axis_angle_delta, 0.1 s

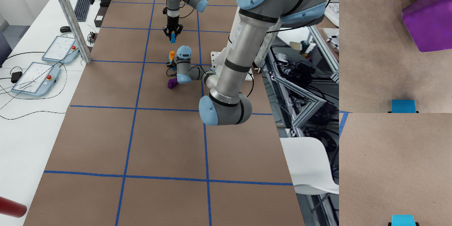R 404 -124 119, 0 0 -100, -94 -33 0, 32. L 383 47 25, 17 -55 -82, 95 30 0, 32. Camera 384 1103 993, 2 -57 -82, -100 -4 1

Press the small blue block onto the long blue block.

right position: 1.2 6.6 -2.2; rotation: 0.00 0.00 -1.00 2.0; gripper: 0.0
left position: 0.0 0.0 0.0; gripper: 0.0
